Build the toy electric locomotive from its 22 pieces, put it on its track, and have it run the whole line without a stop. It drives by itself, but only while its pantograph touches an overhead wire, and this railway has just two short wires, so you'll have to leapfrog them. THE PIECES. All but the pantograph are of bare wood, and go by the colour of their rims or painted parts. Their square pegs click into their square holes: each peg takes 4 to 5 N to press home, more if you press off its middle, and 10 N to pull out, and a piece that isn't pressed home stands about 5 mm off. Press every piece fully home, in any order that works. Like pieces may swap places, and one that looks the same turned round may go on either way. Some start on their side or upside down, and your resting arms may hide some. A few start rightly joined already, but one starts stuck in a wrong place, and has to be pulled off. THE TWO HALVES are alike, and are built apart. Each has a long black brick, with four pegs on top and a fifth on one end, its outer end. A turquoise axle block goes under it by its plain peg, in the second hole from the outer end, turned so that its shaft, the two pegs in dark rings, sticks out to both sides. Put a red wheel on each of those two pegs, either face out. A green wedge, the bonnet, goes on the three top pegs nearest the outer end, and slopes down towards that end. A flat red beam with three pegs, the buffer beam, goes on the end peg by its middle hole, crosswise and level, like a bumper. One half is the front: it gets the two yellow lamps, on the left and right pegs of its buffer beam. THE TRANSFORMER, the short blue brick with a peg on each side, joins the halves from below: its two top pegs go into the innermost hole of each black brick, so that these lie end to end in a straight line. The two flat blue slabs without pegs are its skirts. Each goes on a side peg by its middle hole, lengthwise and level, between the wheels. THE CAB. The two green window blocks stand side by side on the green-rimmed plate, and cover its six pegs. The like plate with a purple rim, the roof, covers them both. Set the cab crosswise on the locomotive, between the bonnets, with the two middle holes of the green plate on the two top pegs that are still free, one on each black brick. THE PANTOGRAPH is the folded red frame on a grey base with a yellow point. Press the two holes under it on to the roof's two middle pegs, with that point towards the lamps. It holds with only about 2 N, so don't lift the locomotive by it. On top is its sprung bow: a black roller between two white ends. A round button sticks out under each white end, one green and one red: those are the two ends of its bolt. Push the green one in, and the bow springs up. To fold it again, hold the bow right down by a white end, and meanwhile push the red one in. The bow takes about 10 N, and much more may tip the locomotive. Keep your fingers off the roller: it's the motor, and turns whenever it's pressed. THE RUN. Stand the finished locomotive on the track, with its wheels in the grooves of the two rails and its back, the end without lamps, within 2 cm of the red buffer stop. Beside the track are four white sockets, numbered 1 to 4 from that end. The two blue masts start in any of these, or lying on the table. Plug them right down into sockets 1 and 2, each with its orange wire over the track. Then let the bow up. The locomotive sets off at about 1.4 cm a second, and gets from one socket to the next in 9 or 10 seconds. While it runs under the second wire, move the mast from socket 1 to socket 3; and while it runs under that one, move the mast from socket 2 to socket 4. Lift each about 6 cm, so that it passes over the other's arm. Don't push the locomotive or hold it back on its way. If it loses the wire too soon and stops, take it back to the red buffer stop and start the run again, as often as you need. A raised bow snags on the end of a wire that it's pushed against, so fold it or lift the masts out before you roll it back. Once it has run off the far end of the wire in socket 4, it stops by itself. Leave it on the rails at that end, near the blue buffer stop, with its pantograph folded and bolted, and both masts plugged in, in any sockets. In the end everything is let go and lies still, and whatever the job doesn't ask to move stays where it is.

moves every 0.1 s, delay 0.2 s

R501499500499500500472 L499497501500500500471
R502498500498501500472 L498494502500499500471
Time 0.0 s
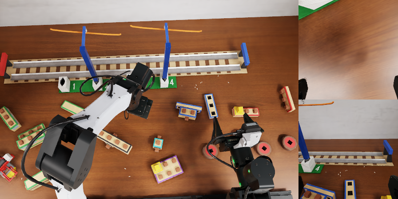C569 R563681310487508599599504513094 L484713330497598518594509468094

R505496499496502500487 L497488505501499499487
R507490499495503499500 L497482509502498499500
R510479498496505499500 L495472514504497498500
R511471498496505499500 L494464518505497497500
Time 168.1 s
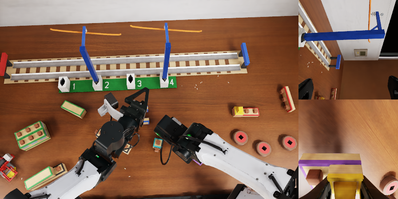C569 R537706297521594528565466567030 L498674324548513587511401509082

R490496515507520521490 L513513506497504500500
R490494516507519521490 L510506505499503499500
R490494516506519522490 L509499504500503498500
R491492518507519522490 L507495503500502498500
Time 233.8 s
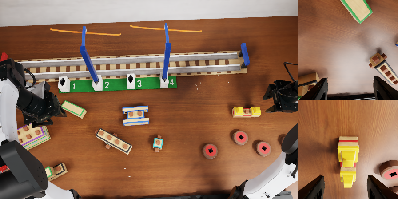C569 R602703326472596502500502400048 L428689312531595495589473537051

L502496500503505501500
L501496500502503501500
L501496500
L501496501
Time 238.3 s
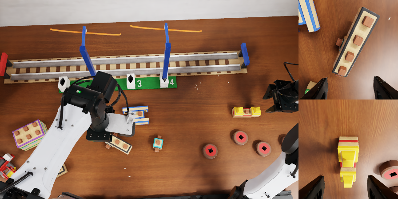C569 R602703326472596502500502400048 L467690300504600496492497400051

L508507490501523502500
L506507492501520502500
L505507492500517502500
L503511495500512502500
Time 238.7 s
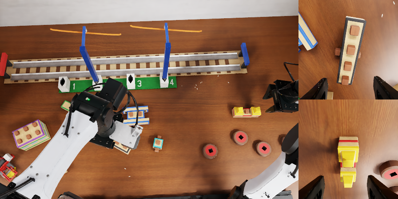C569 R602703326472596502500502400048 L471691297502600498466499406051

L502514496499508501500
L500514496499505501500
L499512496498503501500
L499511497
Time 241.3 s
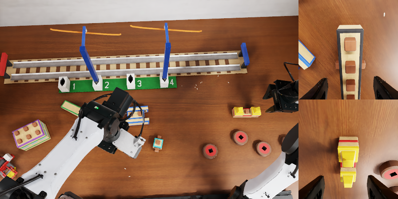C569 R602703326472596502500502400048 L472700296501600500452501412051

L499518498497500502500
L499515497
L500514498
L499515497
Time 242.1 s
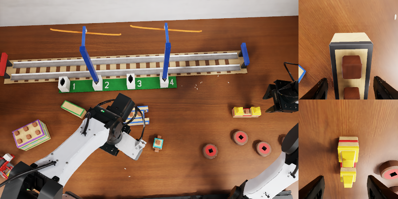C569 R602703326472596502500502400048 L472711296500600498452499412051

L499511497498499502500
L499510497
L499507497
L500504498
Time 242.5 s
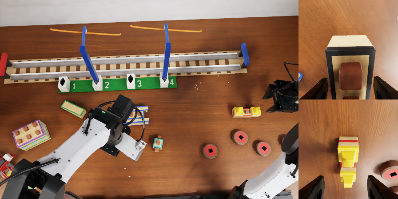C569 R602703326472596502500502400048 L472713295500600498452498412051

L500503498
L500503498
L500503498
L500503499
L500503499
L499502499
L500502499
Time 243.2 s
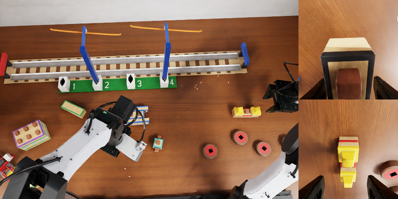C569 R602703326472596502500502400048 L472714295499600497452497413051

hold
L499502499
L499502499
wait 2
L500501499499499500460
L500501500500499500460
L500501499500499500469
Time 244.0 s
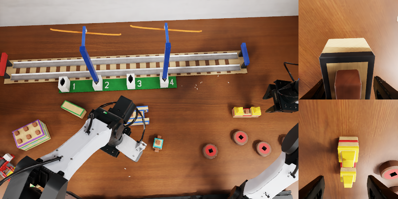C569 R602703326472596502500502400048 L472714295499600497452497412041

L500501499499499500469
L500501499499499500469
hold
hold
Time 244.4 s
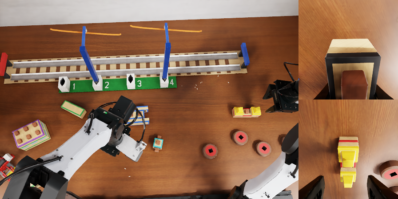C569 R602703326472596502500502400048 L472714295499600497452497412032

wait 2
L500498499500500500490
R501500500501499500500 L500495499501500499490
R502499500503497500500 L500489499503500498490
R504498501504495500500 L500484499504500498490
R505497500506493500500 L500476500503500498490
R506496501508491500500 L502470502502500499490
R508493502511488500500 L504470507502500499490
R508491501514486500500 L508470514504500498490
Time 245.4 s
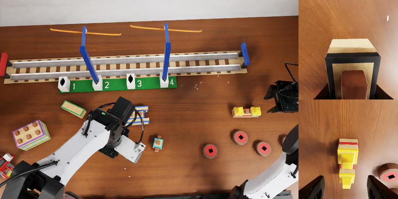C569 R603703326473596503504504400048 L471712292497600495453494412032

R509490501517483499500 L508478512504500497490
R509488501519480498500 L507484510505500497490
R509487502520478496500 L506488508504501497490
R509488501520478496500 L505488508504501497490
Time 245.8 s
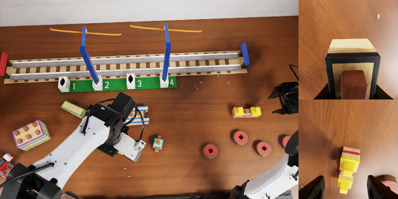C569 R608704326473596511516515402048 L471707293496600493453492412032

R508490500520477495500 L505488508504501497490
R509491500520477494500 L505488508504501497490
R508492500520477493500 L505488508504501497490
R508491500520477492500 L506488508504501497490
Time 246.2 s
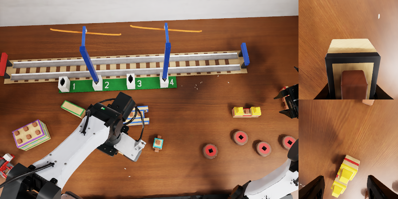C569 R613703326475594522535530411048 L471707293496600493454492412032

R507491499520477491500 L505490506504501498490
R507490499519477490500 L503493504503501498490
R507490498519477489500 L502494502
R507490498519478488500 L502494502
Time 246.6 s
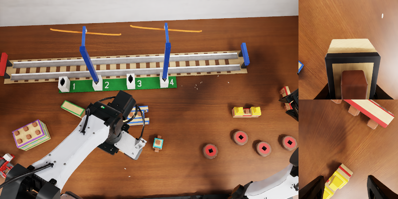C569 R619704326478592533554540426048 L472706294497600495454494412032

R507490497518478488500 L502494503
R506489497518478487500 L502494502
R506489498518478486500 L502494502
R505488497518478485500 L502494502
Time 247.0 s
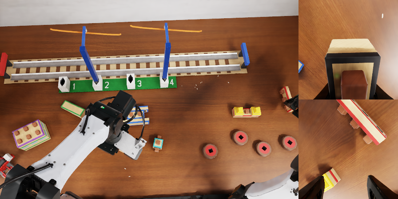C569 R624704324481588543571543444048 L472705294497600495454494412032

R505488497517479484500 L502494502
R505489497517479484500 L502494502
R505493497516479483500 L502495502
R504496496515479482500 L502497502
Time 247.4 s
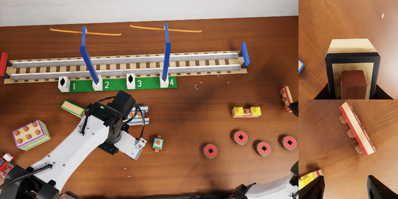C569 R628703323486584553586537464048 L472705295498600496454495412032

R503500495514480482500 L502498501
R503502495514480482500
R501503495513482483500
R499503495512483483500
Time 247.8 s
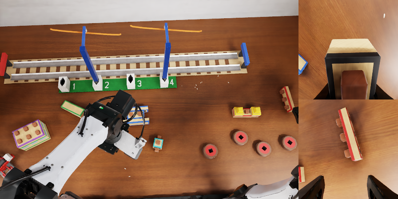C569 R633706321491579561596523484048 L472704295498600497453496412032

R497501496511485486500
R497499497509487488500
R496498503508490491500
R495499506507492494500
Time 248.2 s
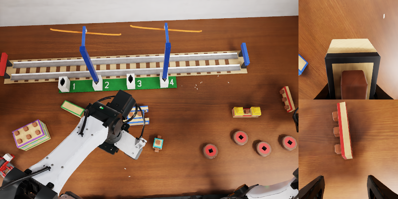C569 R635710319495575566600508498048 L472704295499600497453497412032

R493501508505494497500
R491502507504495499500
R490505507503496501500
R490507507502496502500
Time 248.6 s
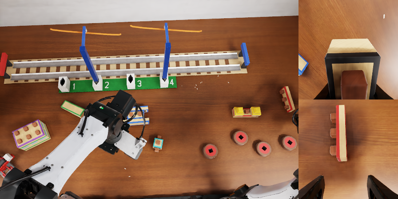C569 R637710320498572569600499503048 L472704295499600497453497412032

R489509509502496502500
R488509509502496503500
R488507507502497503500
R489506504501498503500
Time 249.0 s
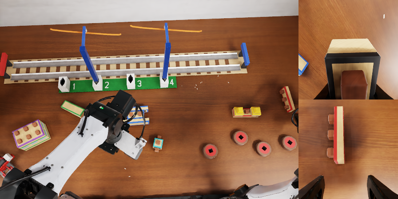C569 R637711321499572570600498504048 L472704295499600497453497412032

R489505504501498503500
R489504504501498504500
R489504503501498504500
R490504503501498504500
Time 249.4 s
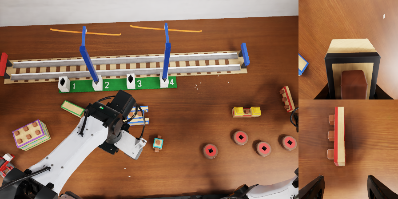C569 R637711322499571570600497505048 L472704295499600497453497412032

R490504503501498504500
R490504503501498504500
R490504503501498504500
R490504503501498504500
R490503503501498503500
R492502502501498503500
R495501501
R497500501
R498500501
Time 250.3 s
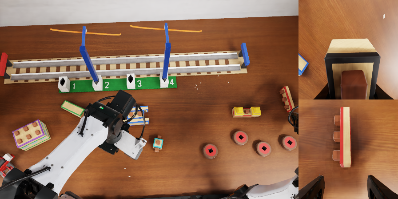C569 R635712322496571570600499506048 L472704295499600497453497412032

R498500500
R498500500
hold
hold
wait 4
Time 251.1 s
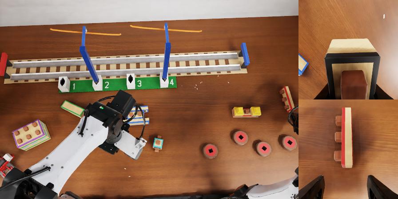C569 R635712322495571570600500507048 L472704295499600497453497412032

hold
R500501502
R499503503
R499504505
R499505507
R500504506
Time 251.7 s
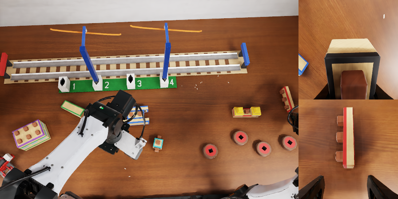C569 R634713323494571570600501507048 L472704295499600497453497412032

R500505505
R500505506
R500505504
R501504502
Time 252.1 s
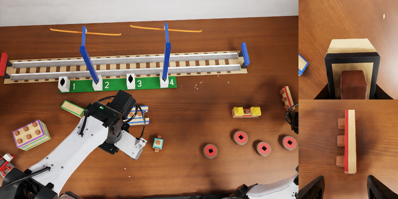C569 R634714325494570571600501508048 L472704295499600497453497412032

R502503500
R503502500
R503501500
R503502500
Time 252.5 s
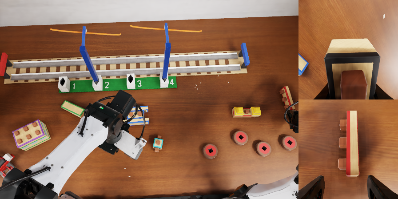C569 R633714326493570571600502508048 L472704295499600497453497412032

R503501500
R503501500
R503501500
R503501500
R503502500
R503501500
R502502499
R502502499
R502504501
R502506503
R501509506
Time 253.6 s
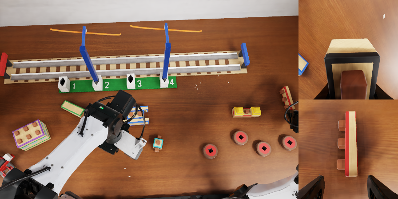C569 R633714326494570571600501508048 L472704295499600497453497412032

R501511508
R501512509
R502511508
R503509507
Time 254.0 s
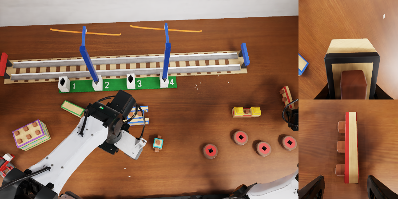C569 R633717328494570571600501508048 L472704295499600497453497412032

R504507506
R504504505
R504503505
R505503506
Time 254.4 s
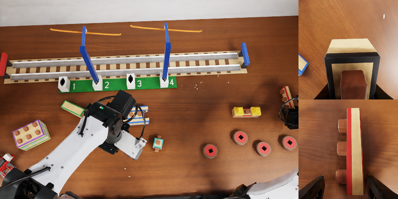C569 R632720330493570571600502508048 L472704295499600497453497412032

R504505507
R505503505
R505500504
R506498503
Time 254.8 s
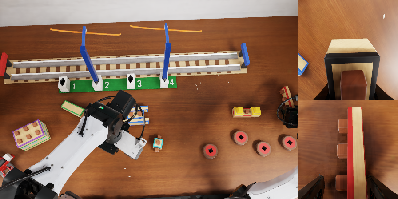C569 R632722332493571571600502508048 L472704295499600497453497412032

R507497503
R506497503
R506497503
R506497503
R507497503
R507497503
R506497503
R506497503
R506497502
R506497502
R508497503
R510496504501501497500
R510496504501501497500
R510496504501501497500
R507497503
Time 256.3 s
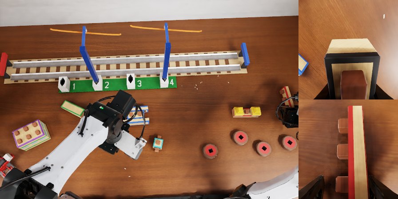C569 R632723332493571570600502508048 L472704295499600497453497412032

R506497502500500498500
R505498501
R505497501
R505497502
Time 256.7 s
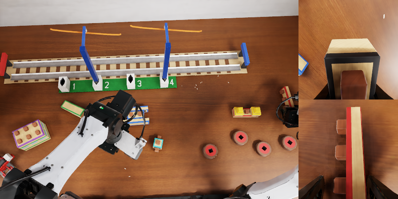C569 R632723332494570571600502508048 L472704295499600497453497412032

R505497502
R505497502
R505497502
R505497502
R505497502
R505497502
R503498501
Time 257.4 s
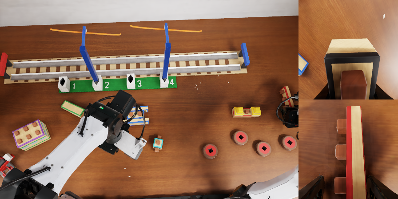C569 R632722332494571570600502507048 L472704295499600497453497412032

R502499500
hold
hold
R501500500500500500460
R501500500500500500460
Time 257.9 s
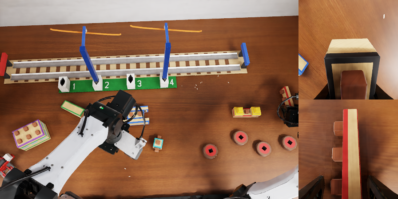C569 R633722332494571570600501507048 L472704295499600497453497412032

R501499500501500500474
R501500500501500500475
R501500500500500500475
hold
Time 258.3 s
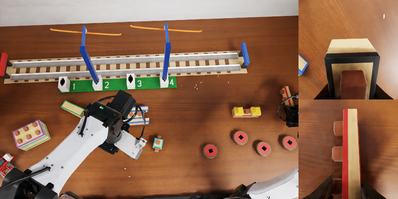C569 R633722332494571570600501507026 L472704295499600497453497412032

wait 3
R501497500502500500490 L499500500500499500490
R501494500 L499500499499498500490
R499487500504499502490 L498500498499496499490
R499481501506499503490 L497500498499494498490
R498473502506499502490 L497499496499491497490
R501465502505499500490 L494500495499488497490
R506456505503500497490 L492501492497484496490
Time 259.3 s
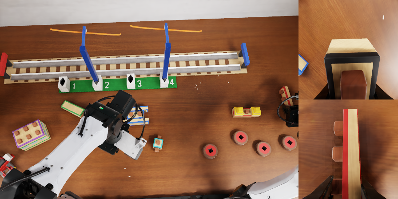C569 R632722332492571570600504508026 L472703295500600497454497411032

R510451509502500494490 L490503489496481495490
R515446512503500494490 L489504485494478495490
R517445513503501494490 L489505484494477494490
R515452512504500494490 L492505486494481495490
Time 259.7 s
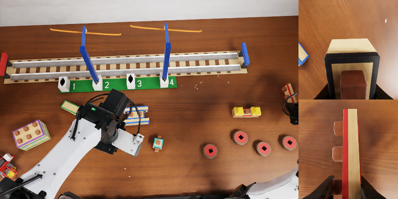C569 R633714332490572568599507508026 L471701294505600498467500406032

R513451510504500494490 L493506486494482496490
R510448509503500495490 L494506486494482496490
R511442510504500495490 L493506486494481495490
R509450509505500494490 L494506488495485496490
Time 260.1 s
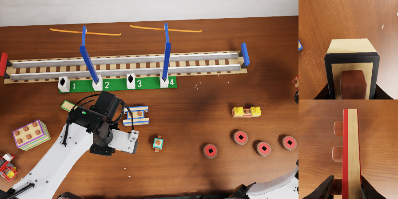C569 R637703335491573567600507507026 L469701292511599498484499401032

R506449507505500494490 L495506488494486496490
R501448504504500496490 L495506487494485496490
R502440504505500495490 L494506486493483496490
R502448505505499495490 L495506487494486497490
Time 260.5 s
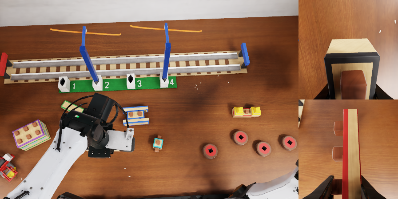C569 R640692337491574567600506507026 L468700291516599498498498400032

R500447503505499495490 L496507488494485496490
R496446500504499496490 L495507487493484495490
R495443499505499495490 L495506486493482495490
R494439498506499495490 L496506485493480494490
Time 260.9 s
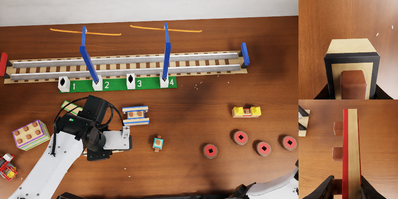C569 R640680337491574567600506507026 L467700289520598498511496401032

R491438496505499495490 L496506484492477493490
R492449497505499495490 L497507486492482494490
R488454499506498494490 L498506486492481493490
R480458499505496495490 L498506485491478492490
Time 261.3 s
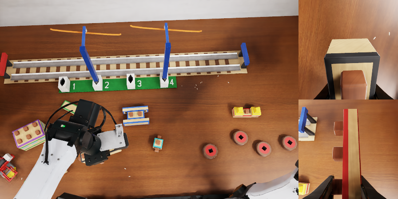C569 R639667337491574567600506507026 L465700287525597500528492404032

R469458503504493495490 L498506484491477492490
R461457508505490494490 L499506485491478492490
R462461508506490493490 L500507486491481492490
R460468508506489494490 L500506489491482493490
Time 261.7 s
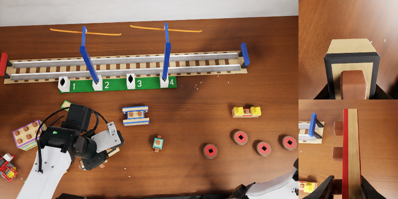C569 R634659337489574567599505511026 L464699284532595502546487412032

R458472507505488494490 L501505491491482494490
R454473508505486494490 L501504492490482494490
R466475504505489495490 L501505492491485495490
R466476502505490495490 L501504495491485496490
